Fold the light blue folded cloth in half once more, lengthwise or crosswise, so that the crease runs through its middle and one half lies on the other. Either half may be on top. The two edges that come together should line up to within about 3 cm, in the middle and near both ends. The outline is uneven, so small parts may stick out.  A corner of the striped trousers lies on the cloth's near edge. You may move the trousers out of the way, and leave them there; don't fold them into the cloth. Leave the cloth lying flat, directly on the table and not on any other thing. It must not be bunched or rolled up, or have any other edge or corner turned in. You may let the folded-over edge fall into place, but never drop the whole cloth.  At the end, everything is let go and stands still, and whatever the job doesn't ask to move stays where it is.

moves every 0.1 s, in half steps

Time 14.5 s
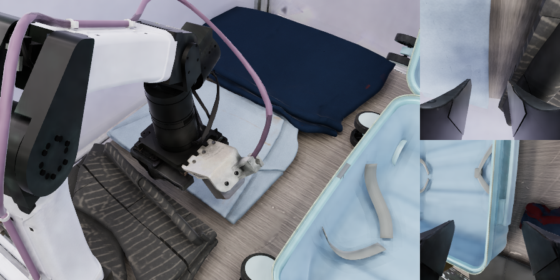C546 R617637292506561579573552455088 L482666391508599507436510424046

L502500512
L502500512
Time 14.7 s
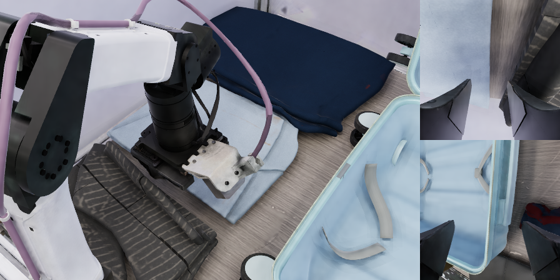C546 R617637292506561579573552455088 L482666392508599508436511424046

L502500509
L501500507
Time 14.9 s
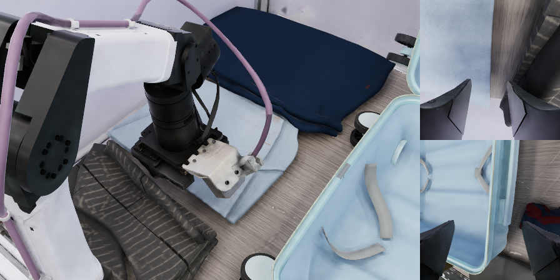C546 R617637292506561579573552455088 L482666392508599508436511424046

L501500504
L501500504
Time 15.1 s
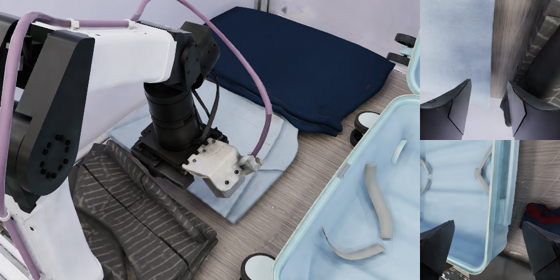C546 R617637292506561579573552455088 L482666392508599508436511424046

L501498504
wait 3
L505518509502502499500
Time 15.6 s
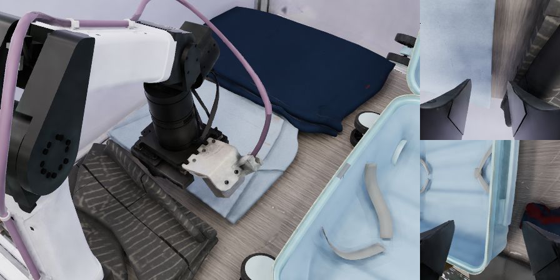C546 R617637292506561579573552455088 L482666392508599508436512424046

L507538515500504500500
L507550515
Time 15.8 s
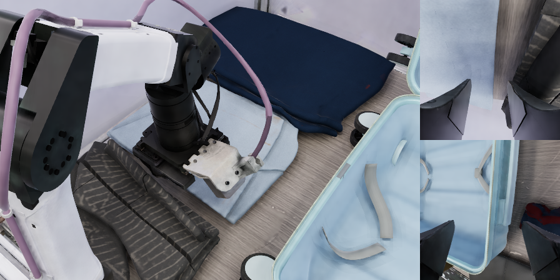C546 R617637292506561579573552455088 L483667394508599509435513425046

L503556510
L501566502
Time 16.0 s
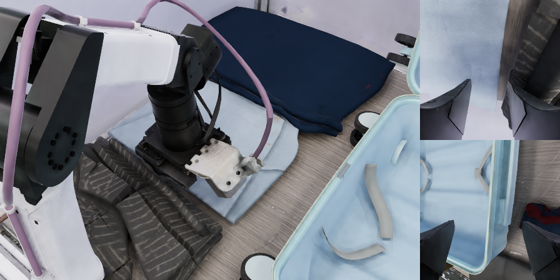C546 R617637292506561579573552455088 L484669396509599511435514426046

L499572493
L497562487493500501460
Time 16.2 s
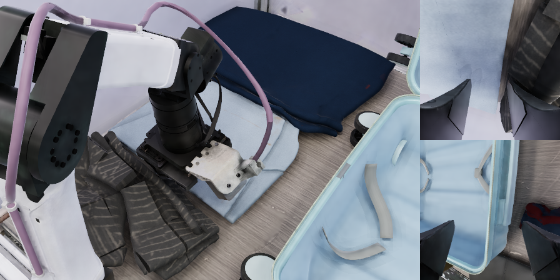C546 R617637292506561579573552455088 L483670396508599512435515426040

L497558484490500501460
L501546486493500498467
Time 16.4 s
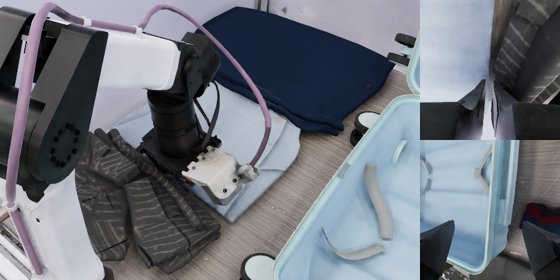C546 R617637292506561579573552455088 L481671394505599510435511425008

L513546497496502493493
L513542497496502493494
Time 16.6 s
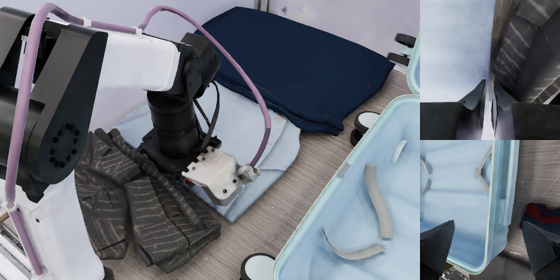C546 R617637292506561579573552455088 L481671394505599511435511425008

L513544497496502493494
L502510480496502493494
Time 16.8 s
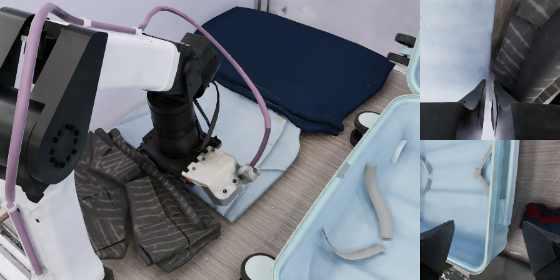C546 R617637292506561579573552455088 L481671394505599511435512425007

L490478464495502494494
L484444453492502497494
